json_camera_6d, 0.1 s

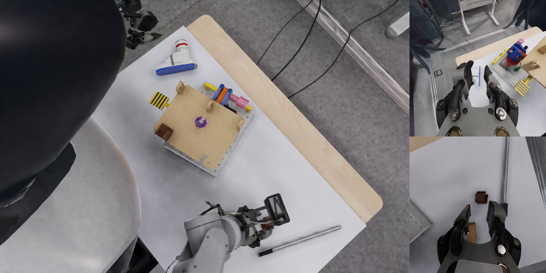R 144 222 1026, 57 3 82, 32 91 -25, 37. L -121 -256 966, 85 -10 51, 26 93 -25, 22. Camera 1115, 0 -26 -96
{"right": {"position": [0.144, 0.222, 1.026], "rotation": [0.755, -0.410, -0.512, 0.323, 0.912, -0.254], "gripper": 0.037}, "left": {"position": [-0.121, -0.256, 0.966], "rotation": [0.450, -0.351, -0.822, 0.264, 0.931, -0.253], "gripper": 0.022}}

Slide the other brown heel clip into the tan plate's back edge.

{"right": {"position": [0.147, 0.224, 1.029], "rotation": [0.757, -0.408, -0.511, 0.319, 0.913, -0.255], "gripper": 0.038}, "left": {"position": [-0.121, -0.256, 0.966], "rotation": [0.450, -0.350, -0.822, 0.264, 0.931, -0.252], "gripper": 0.023}}
